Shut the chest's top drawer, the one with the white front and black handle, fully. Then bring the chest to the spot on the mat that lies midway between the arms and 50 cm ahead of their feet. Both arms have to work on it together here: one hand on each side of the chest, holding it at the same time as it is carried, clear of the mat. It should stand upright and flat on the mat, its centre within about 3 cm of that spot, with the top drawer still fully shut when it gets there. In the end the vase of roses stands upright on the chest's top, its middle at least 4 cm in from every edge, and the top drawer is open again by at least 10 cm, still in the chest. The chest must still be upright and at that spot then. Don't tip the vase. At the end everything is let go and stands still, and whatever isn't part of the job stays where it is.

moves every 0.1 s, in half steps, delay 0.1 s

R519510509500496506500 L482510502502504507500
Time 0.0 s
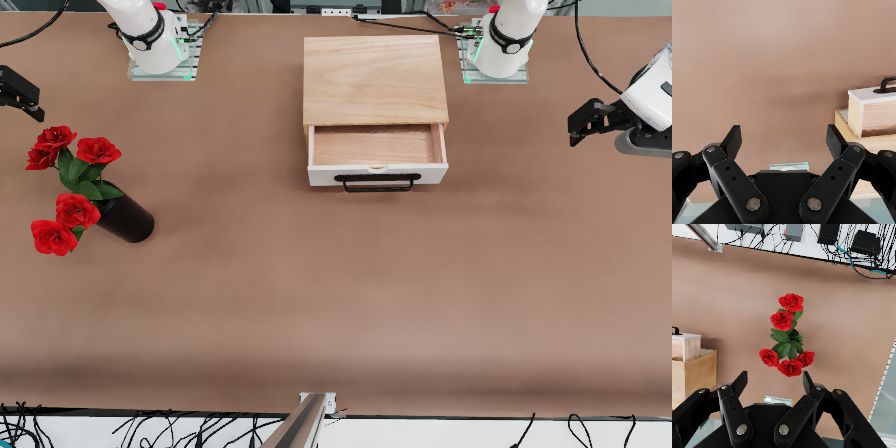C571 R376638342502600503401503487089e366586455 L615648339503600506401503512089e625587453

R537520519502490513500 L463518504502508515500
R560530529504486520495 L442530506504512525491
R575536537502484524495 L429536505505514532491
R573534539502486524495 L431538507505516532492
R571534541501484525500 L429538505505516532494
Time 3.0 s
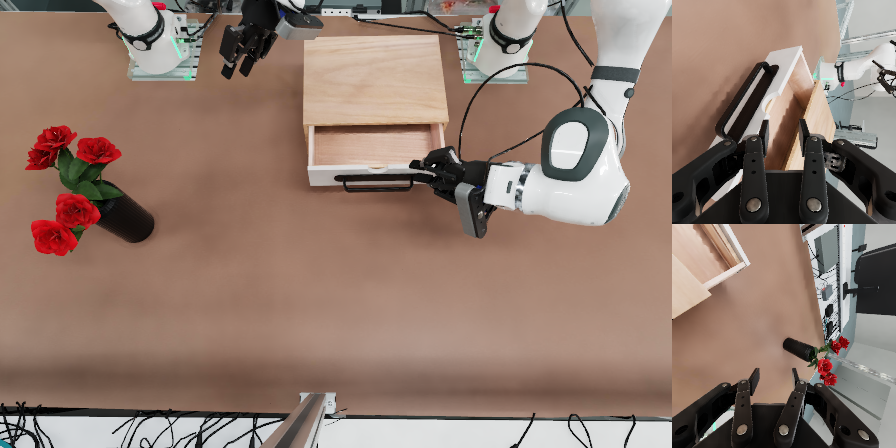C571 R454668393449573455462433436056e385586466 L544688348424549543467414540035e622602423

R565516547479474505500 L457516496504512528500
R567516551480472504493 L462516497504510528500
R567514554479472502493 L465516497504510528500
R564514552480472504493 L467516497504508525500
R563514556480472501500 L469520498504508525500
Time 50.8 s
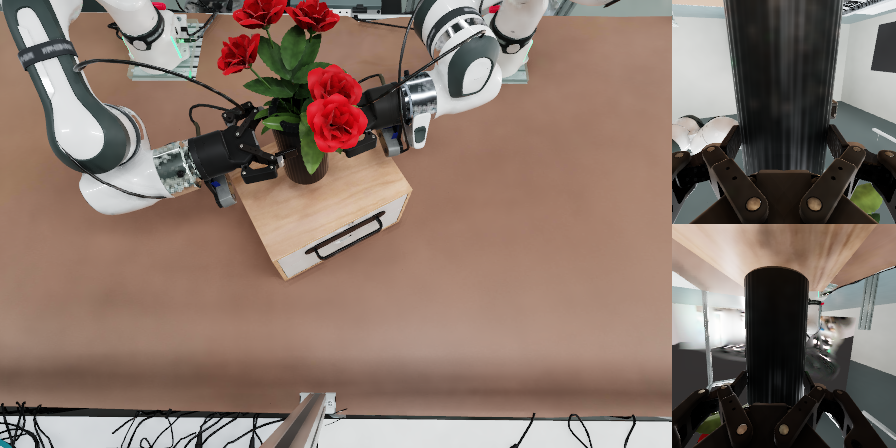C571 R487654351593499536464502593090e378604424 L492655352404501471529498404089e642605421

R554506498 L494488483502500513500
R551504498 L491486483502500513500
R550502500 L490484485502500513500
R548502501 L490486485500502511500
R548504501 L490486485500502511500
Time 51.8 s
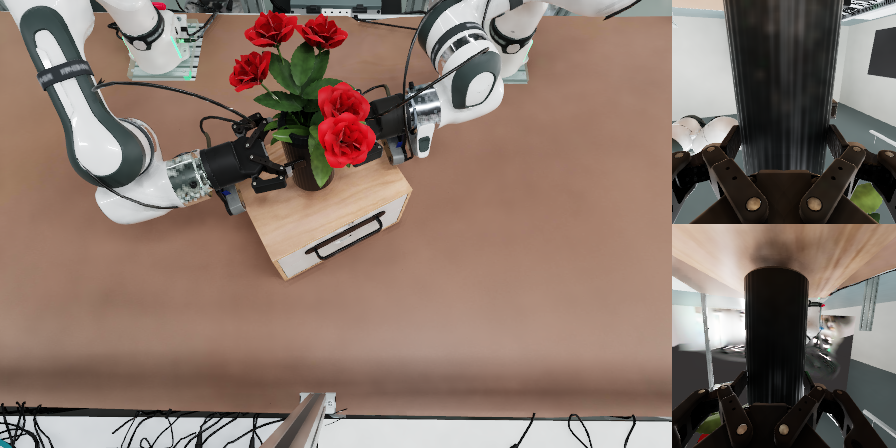C571 R490659350593498536464500593090e380607421 L494661351404502471529500404089e643606420

R541488506 L481470488499500513500
R541488506 L481470488499500513500
R541488506 L481472488499500513500
R541488506 L481472488499500513500
R541496503500494503500 L478474491500502514500
R542504499499492504500 L476478494499502516500
R542508499499492504500 L476484494499502516500
R541512500499492504500 L476488494500502514500
R540516501499494504500 L474490495500502514500
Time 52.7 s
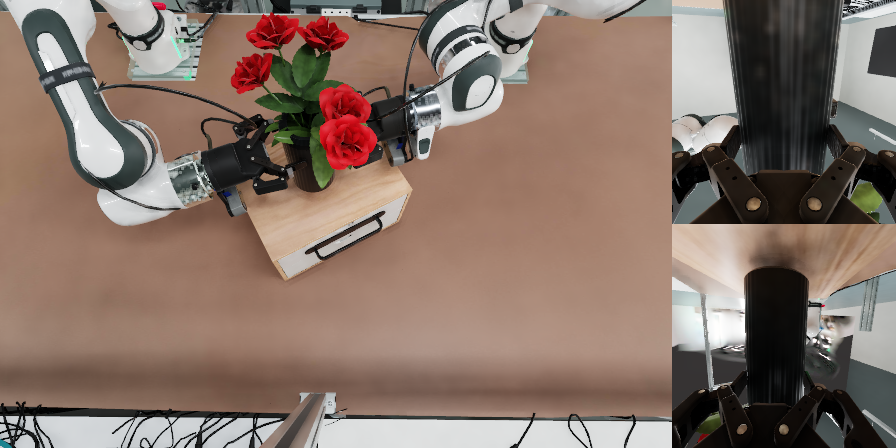C571 R490661349593498536464500593090e380608420 L495662351404500471529500404089e643607420

R538516503499494504500 L473490497500504514500
R537518504499494504500 L472492498499504513500
R537520504499494504500 L472494498499502513500
R533522500497494506500 L477500498499502510500
R525526496496496507500 L483506501499502507500
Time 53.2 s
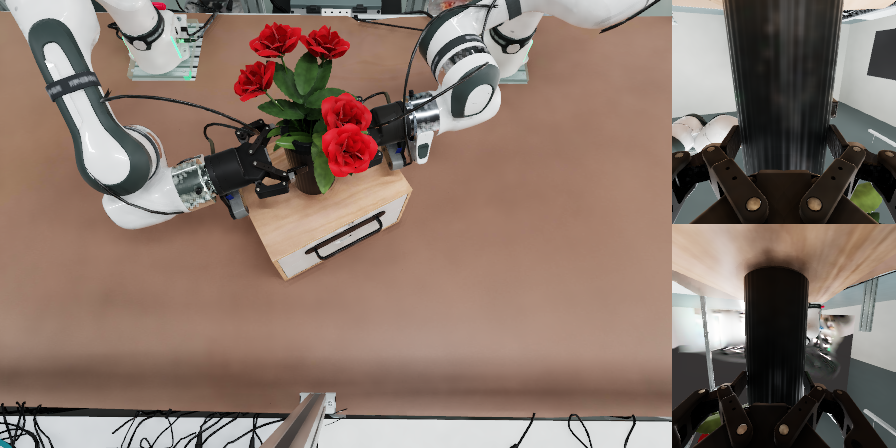C571 R490665349593498536464499593090e381609419 L495666350404500471529501404089e644609418

R521520492496496507500 L487504499
R514520488496498507500 L490504499502500504500
R508518483496498507500 L494506497
R501516479496500507500 L498506496
R493516475496500507500 L508506500
R485516472496500507500 L517506502
R475514468496500507500 L530504506
R463512463496500507500 L541504508e519478529
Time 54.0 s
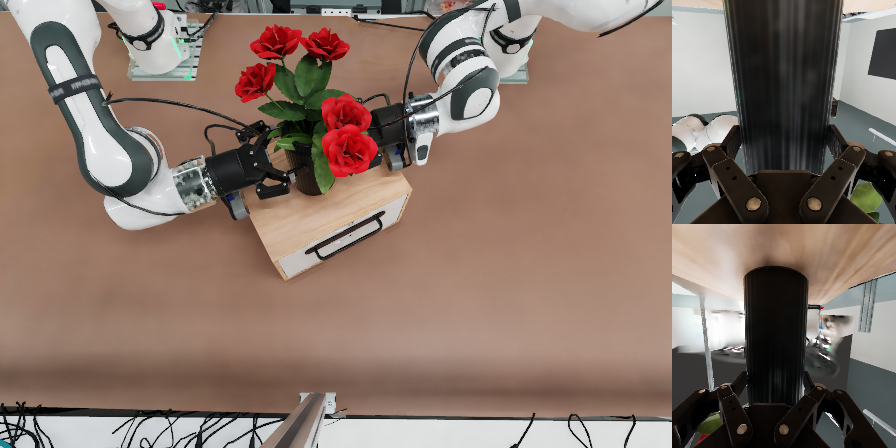C571 R490665350593498537463499593089e380610418 L495666351404499472528500404089e645609418

R443508455496500507500 L560500518e531470543
R429498447497500506500 L573498524
R420488448 L584502524501498499500
R420482448 L591506520500498494500
R422480452 L585528497490492488500
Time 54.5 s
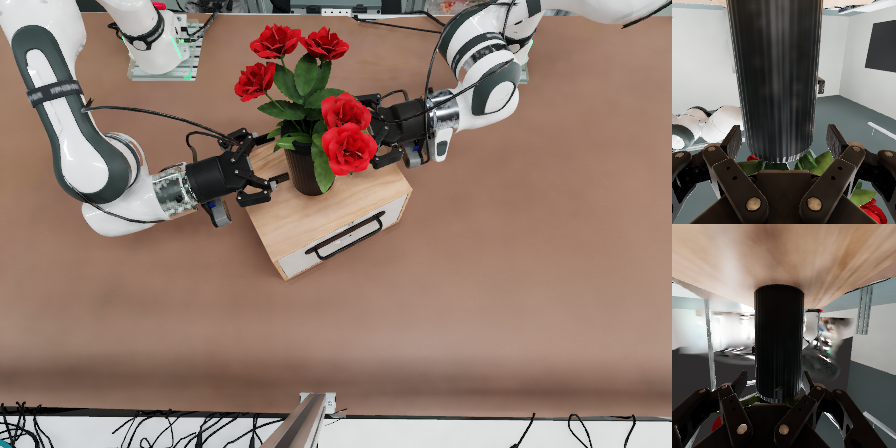C571 R479665344593500536464500593089e377610417 L508663352405497470530498405089e653607423

R423480456 L577544476480488484500
R445486465 L550546478482490484500
R442484468502496504500 L543546463475488482500
R438484470502496504500 L543546448470486480500
R451486473502496504500 L535538454475486485500
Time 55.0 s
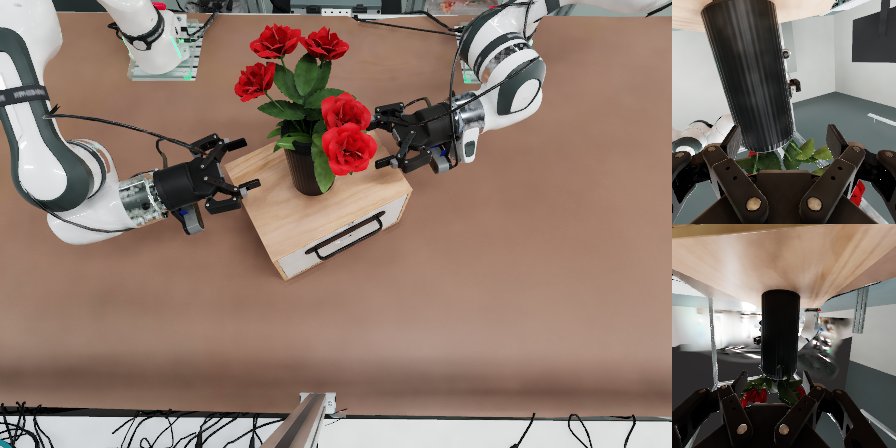C571 R468663341593499536464501593089e373610417 L518667348406500465534482408089e657605428

R444486467503496506500 L539532441474484484494
R438488464503496506500 L540524428468482484494
R449490466503498506500 L530518435476484488494
R442490462 L534510422473482488500
R436492460503498506500 L537504414468482487500e446478502
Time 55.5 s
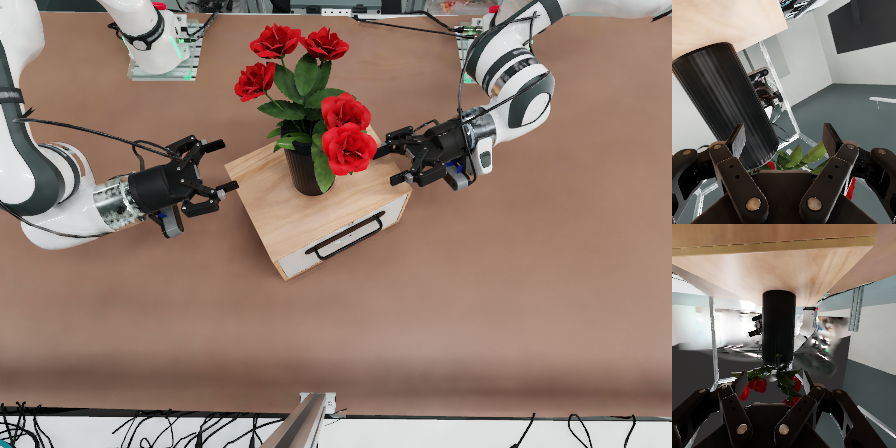C571 R458660338593498536464502593089e369610416 L526672338409500458538460417083e654603428

R448494465503496506500 L530500427474484490500e449478505
R445494462503496506500 L533498418471484490495
R445494462503496506500 L535494412467482488495
R456496468502496507500 L529494425473484491500
R469498471502496507500 L531494417470484491500
